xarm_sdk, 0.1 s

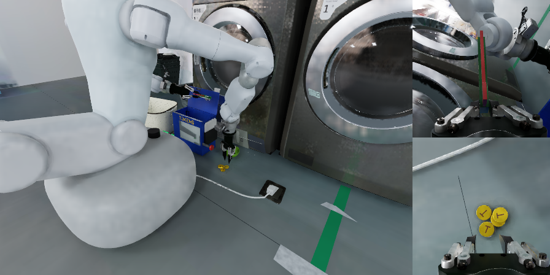R 399 -227 56, 0 0 -100, 27 96 0, 36. L 456 11 369, 35 -93 -15, -42 -1 -91, 13. Camera -395 -740 728, 67 56 -49, 64 -77 0
right.set_servo_cartesian([399.1, -227.3, 55.6, 179.8, -0.1, 164.5])
right.set_gripper_position(314)
left.set_servo_cartesian([456.3, 10.6, 368.9, -99.2, -23.1, -155.7])
left.set_gripper_position(114)

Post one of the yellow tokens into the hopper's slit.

right.set_servo_cartesian([399.2, -227.4, 55.6, 179.8, -0.1, 164.4])
right.set_gripper_position(317)
left.set_servo_cartesian([454.2, -7.7, 359.4, -96.8, -40.7, -152.4])
left.set_gripper_position(0)
